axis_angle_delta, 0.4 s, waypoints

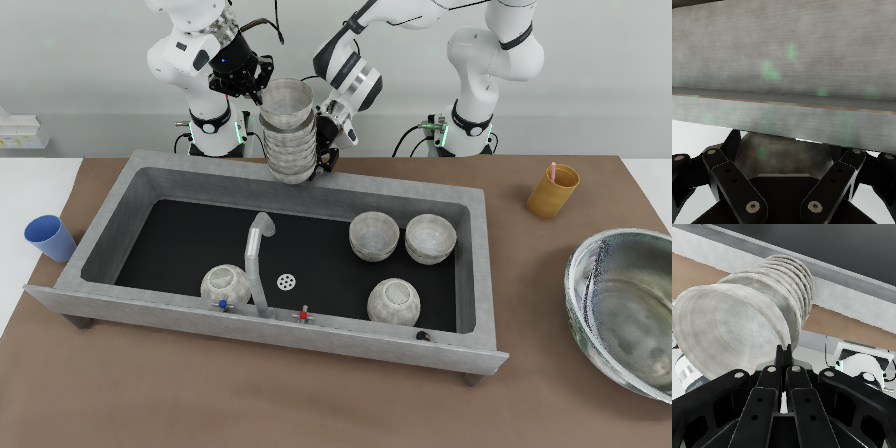R 355 -184 357, -24 25 -94, 10 -95 -28, 2. L 348 -127 135, 87 -48 -10, 48 88 -1, 86. Camera 1046 -44 895, -58 2 -81, 1 100 2

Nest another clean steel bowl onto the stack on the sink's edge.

right position: -0.2 0.2 -2.7; rotation: 0.94 0.12 -0.32 0.9; gripper: 0.0
left position: 0.0 0.0 0.0; rotation: -0.87 0.49 0.02 0.1; gripper: 8.2
